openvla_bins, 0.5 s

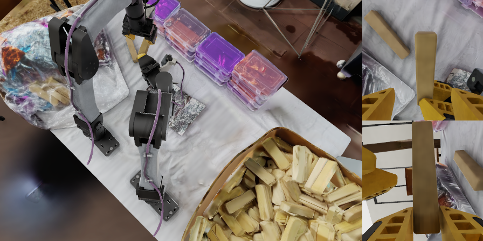R -152 -237 877, -57 -79 23, -1 29 96, 24. L -144 -301 842, -1 28 96, 96 26 -7, 56. Camera 893, 0 -26 -96

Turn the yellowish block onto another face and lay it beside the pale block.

128 128 128 128 128 128 32 128 141 158 128 128 130 154
